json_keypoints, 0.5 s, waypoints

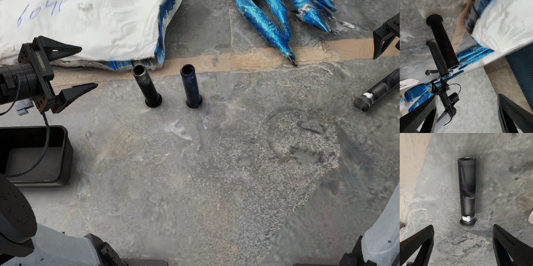R 399 -318 97, -8 10 -99, -79 -62 0, 70. L 343 263 180, 54 -67 -50, 84 40 37, 70. Camera -1 -4 690, 39 9 -91, 4 -100 -8
{"right": {"points": [408.1, -329.8, 216.3, 434.0, -290.3, 97.2, 363.0, -345.6, 97.4]}, "left": {"points": [278.0, 343.8, 240.7, 380.9, 281.3, 196.9, 305.9, 245.4, 163.6]}}

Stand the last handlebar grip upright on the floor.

{"right": {"points": [403.4, -328.9, 137.0, 431.6, -290.4, 18.3, 362.3, -345.5, 17.0]}, "left": {"points": [278.2, 342.5, 242.0, 381.2, 279.8, 198.5, 305.9, 244.1, 164.7]}}
